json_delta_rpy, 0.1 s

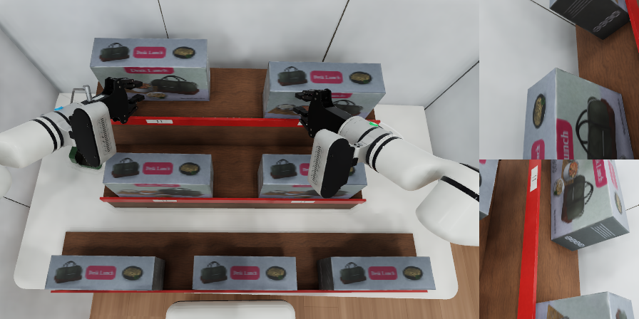R 488 -126 391, 71 41 -57, 63 0 78, 23. L 532 207 355, 72 -45 -53, -59 0 -80, 24. Camera 161 13 955, 35 -3 -94, 0 -100 3

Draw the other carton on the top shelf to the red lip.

{"right": {"position": {"x": 2.9, "y": 14.7, "z": 1.2}, "rotation": {"roll": 0.1, "pitch": 0.1, "yaw": 0.1}, "grip": 0.40}, "left": {"position": {"x": -0.7, "y": 10.6, "z": 2.7}, "rotation": {"roll": 0.2, "pitch": -0.5, "yaw": 0.0}, "grip": 0.39}}
